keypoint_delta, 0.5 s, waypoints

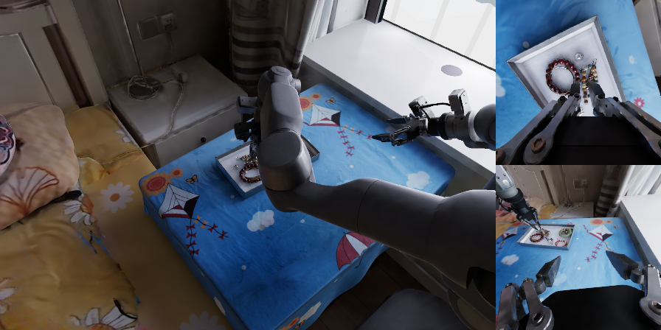R 387 725 774, -62 57 54, 66 0 75, 88. L 12 854 788, -21 97 8, -11 -11 99, 17. Camera 904, 0 75 66, 100 0 0

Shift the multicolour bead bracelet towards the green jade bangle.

L496519501499499504500500495
